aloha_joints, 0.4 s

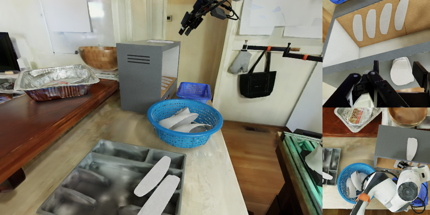R joints -21 0 -1 -111 12 145 -14, 650 -244 392, 56 -11 -82, 25 97 5, 52. Camera 403 608 401, 35 -83 -44, -92 -40 4
[-0.365, -0.006, -0.022, -1.940, 0.204, 2.530, -0.243, 0.61]

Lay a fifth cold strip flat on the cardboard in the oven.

[-0.381, 0.288, 0.001, -1.557, 0.422, 2.430, -0.507, 0.60]
